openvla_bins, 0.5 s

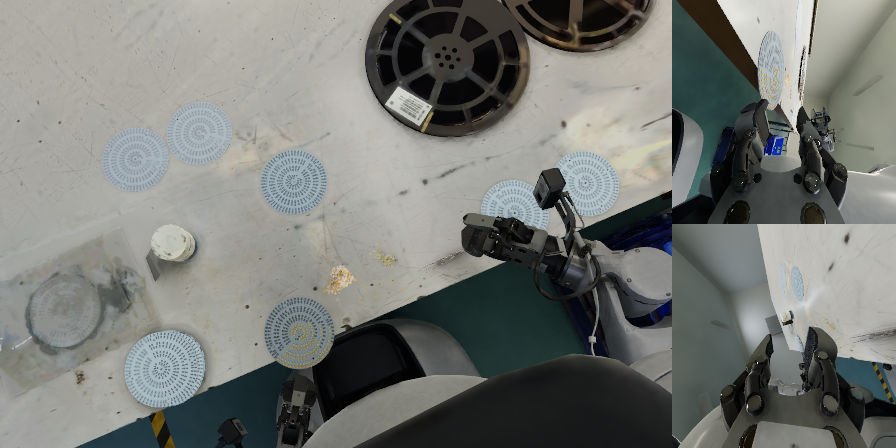R 211 4 734, -87 -34 36, 19 43 88, 44. L -60 273 788, 16 -91 38, 2 -38 -92, 35. Camera 859, 0 -16 -99

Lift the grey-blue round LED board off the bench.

73 112 129 128 107 101 91 128 122 151 136 129 129 74
